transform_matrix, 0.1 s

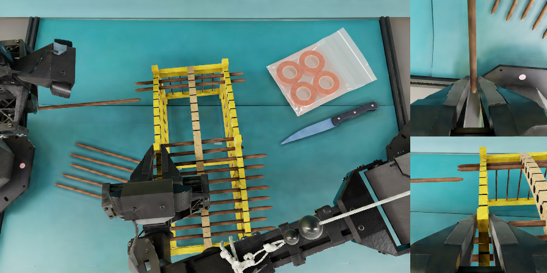R -4 85 190, 95 10 -31, 10 -99 -3, 9. L 86 312 156, -1 2 -100, -100 -10 0, 4. Camera -135 6 694, 29 1 -96, 0 -100 -1
right matrix: 0.311 0.099 0.945 -0.004 -0.001 -0.994 0.105 0.085 0.950 -0.034 -0.309 0.190; gripper: 0.009
left matrix: 0.099 -0.995 -0.006 0.086 -0.995 -0.099 0.025 0.312 -0.025 0.004 -1.000 0.156; gripper: 0.004

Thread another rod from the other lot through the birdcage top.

right matrix: 0.318 0.099 0.943 -0.004 0.027 -0.995 0.095 0.085 0.948 -0.005 -0.319 0.178; gripper: 0.000
left matrix: 0.096 -0.995 0.000 0.089 -0.995 -0.096 0.011 0.297 -0.011 -0.001 -1.000 0.162; gripper: 0.000
